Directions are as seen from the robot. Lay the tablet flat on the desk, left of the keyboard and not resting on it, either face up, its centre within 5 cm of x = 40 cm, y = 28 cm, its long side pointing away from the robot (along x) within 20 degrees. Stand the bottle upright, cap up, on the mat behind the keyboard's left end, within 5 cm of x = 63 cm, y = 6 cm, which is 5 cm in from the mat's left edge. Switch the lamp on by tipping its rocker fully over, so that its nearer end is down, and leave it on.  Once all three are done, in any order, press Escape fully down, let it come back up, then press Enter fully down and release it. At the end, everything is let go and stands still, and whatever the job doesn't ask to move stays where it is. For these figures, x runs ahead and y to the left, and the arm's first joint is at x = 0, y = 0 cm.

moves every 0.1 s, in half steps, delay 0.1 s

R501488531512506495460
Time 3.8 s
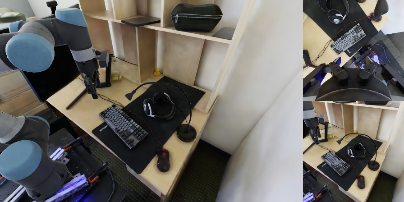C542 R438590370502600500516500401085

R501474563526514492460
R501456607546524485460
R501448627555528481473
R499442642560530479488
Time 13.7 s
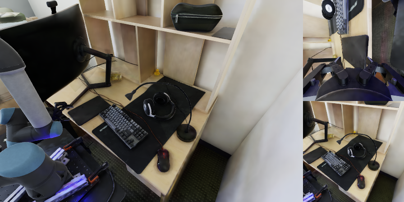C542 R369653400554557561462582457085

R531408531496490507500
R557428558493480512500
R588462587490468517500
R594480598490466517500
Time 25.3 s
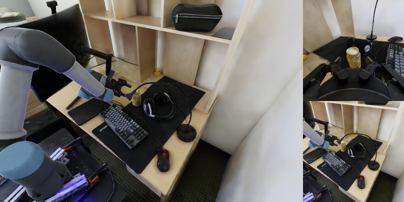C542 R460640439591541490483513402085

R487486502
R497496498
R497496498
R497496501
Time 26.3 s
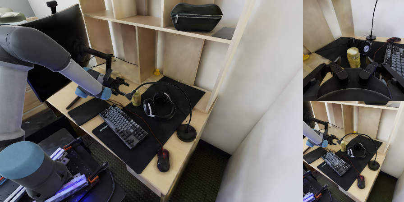C542 R458638439591541490484513402085

R529462521482494520460
R552438534470492536460
R566432538463490545460
R591444531458490550460
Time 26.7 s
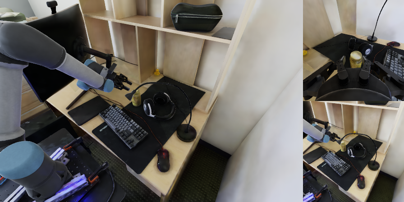C542 R465630444582556486487495401044

R606466519458488550460
R623496506459488548468
R633514498460490546482
R638530492460490546495
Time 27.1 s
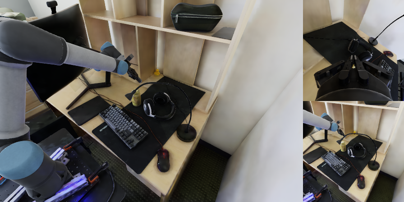C542 R485626446564573475501467406001

R639532490460490546500
R638534492460488546500
R638534492460488546500
R633540489462490543499
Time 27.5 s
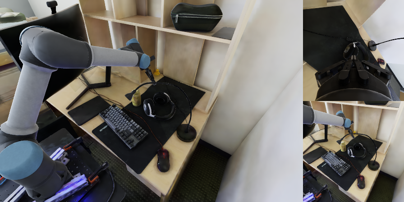C542 R507630445546580461517449416001

R629546484466492540499
R611560478474494529499
R597570475483496522499
R577582470491498511499
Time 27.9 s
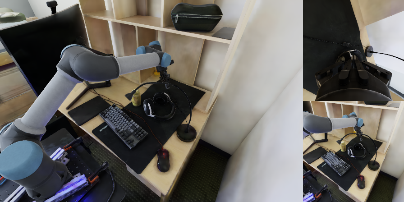C542 R530638442530579447534439429001

R569586468494500506499
R549576470
R539562476
R520536486
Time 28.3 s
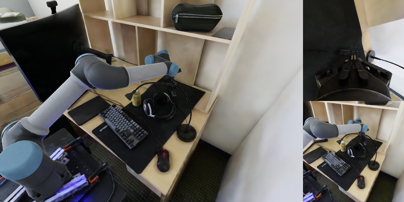C542 R540649438529579445536438430001

R509522492
R502512497
R502510497
R502508497
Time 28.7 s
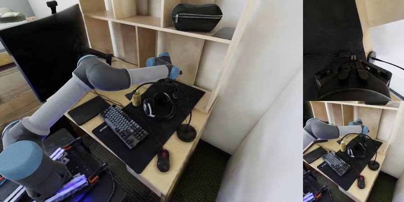C542 R541653437528579445536438430001

R501504498
hold
hold
hold
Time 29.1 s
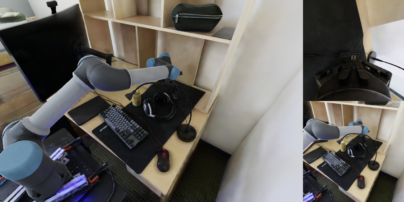C542 R541653437528578445536438430001

hold
R500520500
R501538503
R501542503
R501530503
R499514502
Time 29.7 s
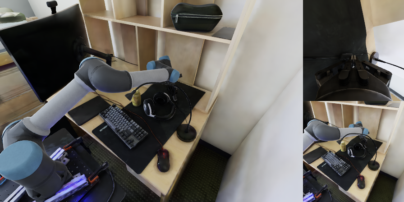C542 R542659437528578445536438430001

R497506501
R497502501
hold
hold
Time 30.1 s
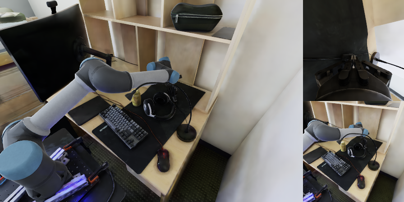C542 R542660437528578445536438430001

hold
R499500502
R499500502
R499502502
R499504502
R500506500
R500508500
R500508500
R500508500
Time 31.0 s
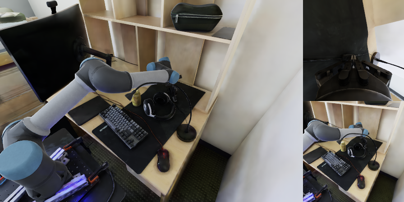C542 R542661437528579445536438430001

R500508500
R500508500
R500508500
R498510499
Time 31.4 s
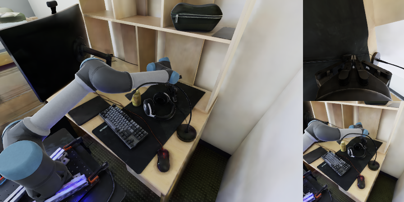C542 R542661437528579445536438430001

R498510499
R500500500
R500500500
hold
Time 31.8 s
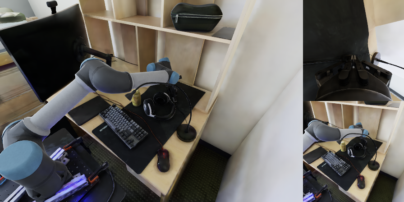C542 R542661437528578445536438430001

R500504500
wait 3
R498484499
R500464500
R500450500
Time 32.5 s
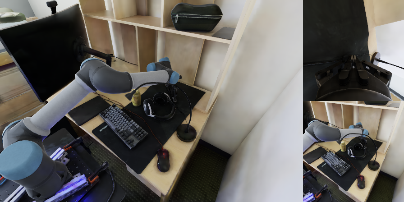C542 R542660437528578445536438430001

R502446501
R502462501
R503474502
R503484502
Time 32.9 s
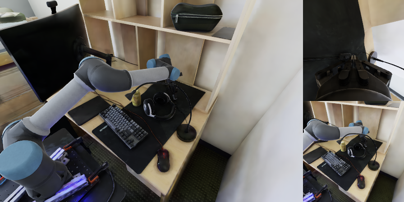C542 R542655437528578444536438431001

R502486501
R502486501
R502486501
R502490501
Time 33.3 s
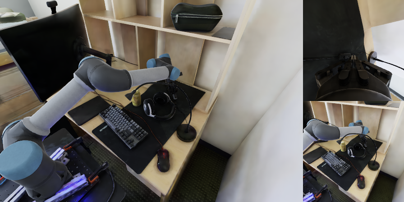C542 R542654437528578445536438430001

R502494501
R500496500
hold
hold
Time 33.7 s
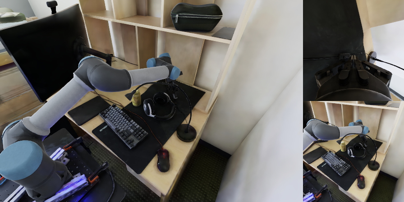C542 R542653437528579445536438430001

hold
hold
R488472509
R475442516
R447406525504498498499
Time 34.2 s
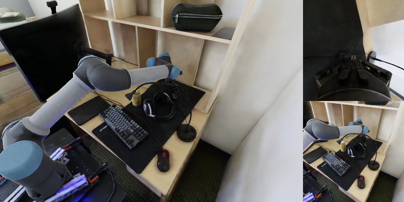C542 R541651438528578445536438430001

R425394526506496497499
R392408519511492493499
R372434510515490490499
R358458499520488486499
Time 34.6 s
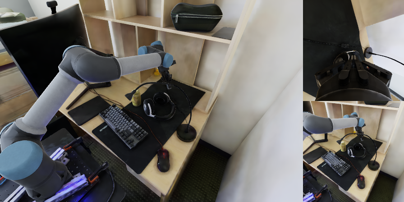C542 R523633442533580450537441428001

R354464497521488487499
R354470493521486484499
R353472495520486486499
R354480490521486484499
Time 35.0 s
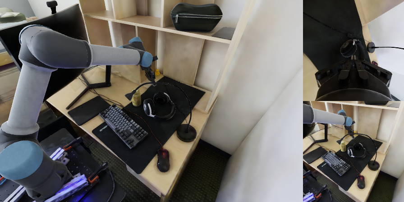C542 R497627441545582464538447424001

R353488487522486485499
R353506478522486485499
R355518475522486485499
R358536470520486486499
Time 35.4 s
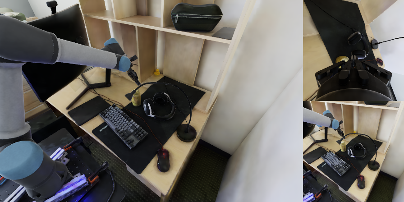C542 R474626438554582478540453421001

R362546467520486486499
R367554463520486486499
R368554461520486486499
R385562464517488487499
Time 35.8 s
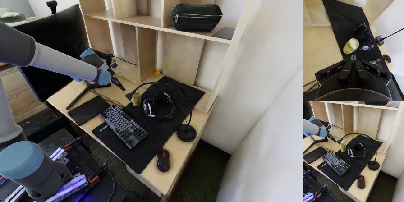C542 R446635431563577496543460419001

R401570468515490490499
R438582479508494493499
R463586484
R487574490
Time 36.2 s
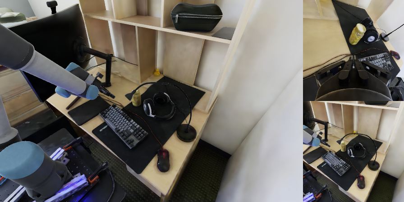C542 R433648427567574504545464418001

R492558491
R496532495
R496518495
R498508496
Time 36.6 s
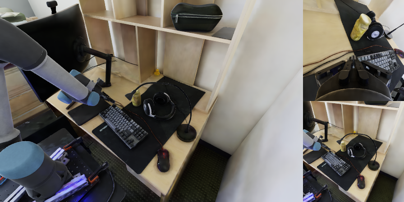C542 R433654426567574504545464418001

R498506496
R498506499
R498506496
R498504499
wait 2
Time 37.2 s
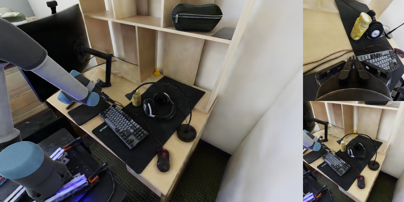C542 R432655426567574504545463419001

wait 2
R500502500
R497504501
R497506501
R497504501
R500504500
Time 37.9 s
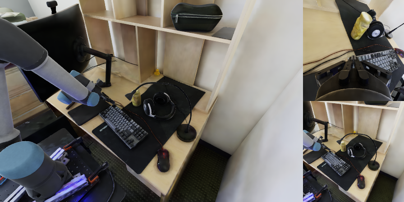C542 R432656426567574504545463419001

R500504500
R500506500
R500506500
R500504500
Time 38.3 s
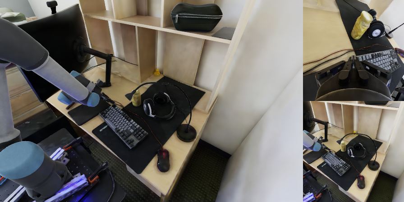C542 R432657426567574504545463419001

R500504500
R500504500
R500506500
R500506500
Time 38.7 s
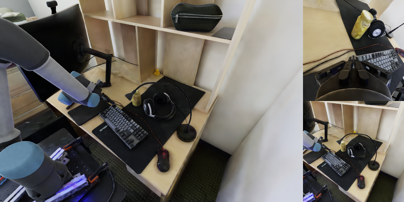C542 R432657426567574504545463419001

R500506500
R500500500
hold
R498498499
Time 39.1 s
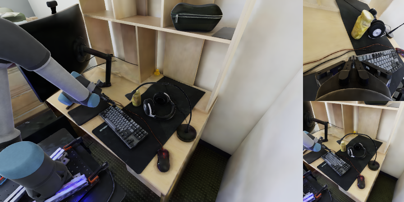C542 R432657426567574504545463419001

hold
hold
hold
R500478500
R501454498
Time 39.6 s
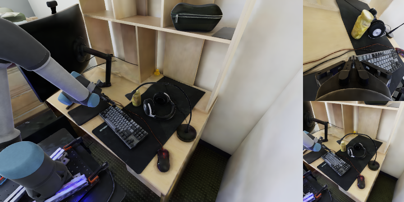C542 R432657426567574503545463419001

R523446465
R545454429
R565472394
R570482386
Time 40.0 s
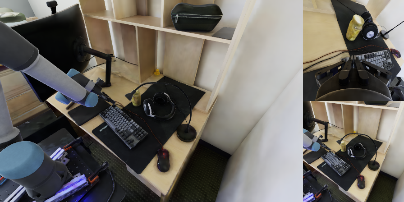C542 R438649416567574504545463419001

R573492380
R573492380
R573492380
R571492379
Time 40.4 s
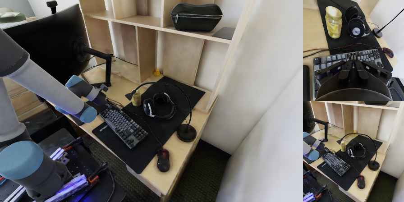C542 R450648394567574504545463419001

R571498384
R569502387
R557526413
R542544434
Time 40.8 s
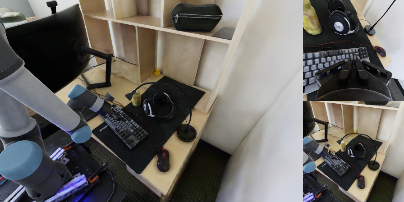C542 R463648374567574504545463418001

R525550464
R518540473
R509522489
R504510493
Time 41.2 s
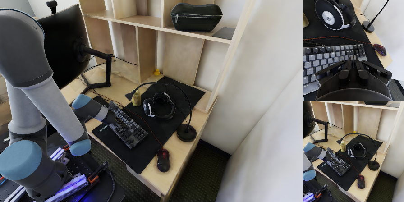C542 R466656369567574504545463419001

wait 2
R499502497
R498504499
R498506499
R500506500
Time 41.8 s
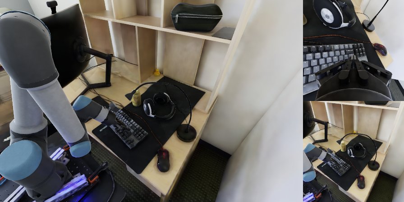C542 R466657369567574504545463419001

R500506500
R500506500
R501506498
hold
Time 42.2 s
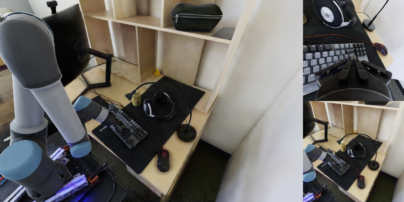C542 R466658369567574504545463419001

R500504500
R500504500
R500506500
R501506498
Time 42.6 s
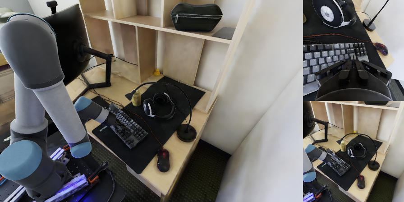C542 R466658369567574504545463419001

R500506500
R500504500
R500504500
R500500500
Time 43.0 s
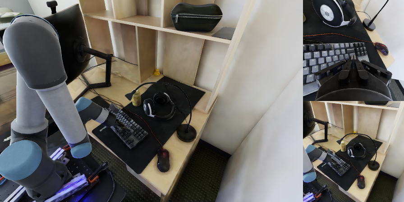C542 R466659369567574504545463419001

hold
R500498500
hold
R500490500
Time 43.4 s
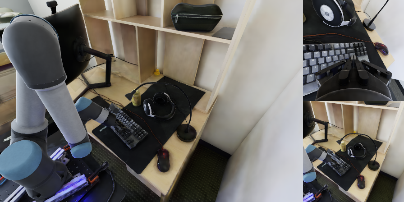C542 R466659369567574504545463419001

R500480500
R500482500
R500490500
hold
